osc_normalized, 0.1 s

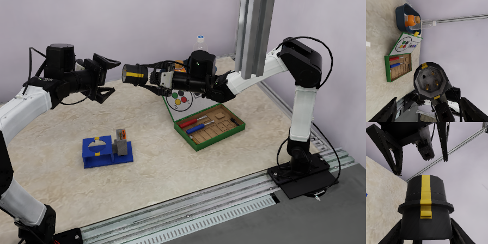R 301 13 286, 52 85 6, 45 -33 83, 56. L 283 104 316, 42 -84 -33, 9 -32 94, 79. Camera -643 245 909, 72 -27 -64, -36 -93 -1

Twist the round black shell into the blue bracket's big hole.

[0.002, -0.002, 0.000, 0.000, 0.000, 0.000, 0.68, 0.000, 0.000, 0.000, 0.000, 0.000, 0.000, -0.70]
